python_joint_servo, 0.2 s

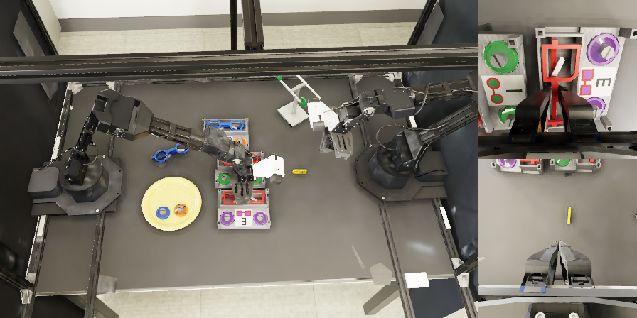R joints 2 -35 46 -1 60 1, -4 -230 180, 0 35 -94, 100 1 0, 0. L joints -7 29 0 -4 57 -2, -64 -7 36, -8 -9 -99, -100 3 7, 7. Camera -628 38 1175, 52 -3 -86, -5 -100 0
right.servo_j([0.035, -0.604, 0.795, -0.016, 1.051, 0.022])
right.gripper.move(0.000)
left.servo_j([-0.121, 0.499, -0.005, -0.072, 0.991, -0.042])
left.gripper.move(0.007)

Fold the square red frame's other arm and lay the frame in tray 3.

left.servo_j([-0.121, 0.500, -0.004, -0.073, 0.989, -0.045])
left.gripper.move(0.019)
